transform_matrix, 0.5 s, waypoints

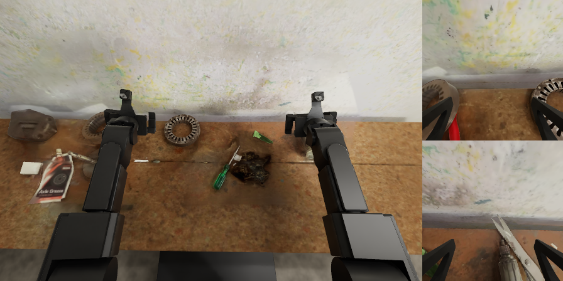R 606 -290 120, 82 -11 -55, -3 -99 15, 99. L 608 283 129, 84 11 -54, 3 -99 -15, 99. Base. Camera 217 27 639, 50 0 -87, 0 -100 0
right matrix: 0.564 -0.034 0.825 0.606 0.105 -0.988 -0.113 -0.290 0.819 0.150 -0.554 0.120; gripper: 0.099
left matrix: 0.548 0.029 0.836 0.608 -0.114 -0.988 0.109 0.283 0.829 -0.155 -0.538 0.129; gripper: 0.099
base: 0.000 0.000 0.000

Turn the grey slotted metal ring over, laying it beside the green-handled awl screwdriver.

left matrix: 0.548 0.029 0.836 0.608 -0.114 -0.988 0.108 0.283 0.829 -0.155 -0.538 0.129
base: 0.018 0.004 0.000
